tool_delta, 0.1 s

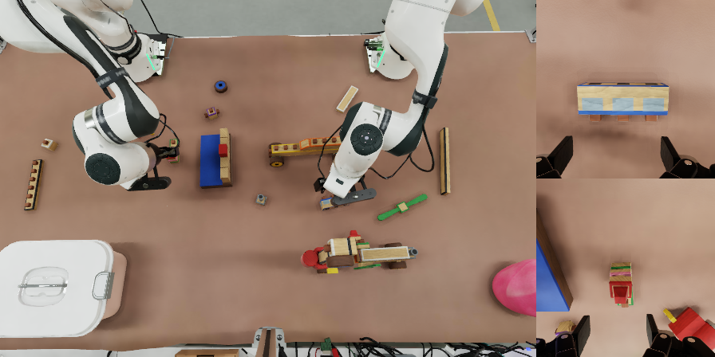R -364 823 409, -3 84 54, -100 1 -7, 63. L 204 889 297, 0 100 1, -98 1 -20, 90. Camera 933, -2 94 35, 100 2 0

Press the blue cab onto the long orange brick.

R500500500500500500501 L509505522500501500500
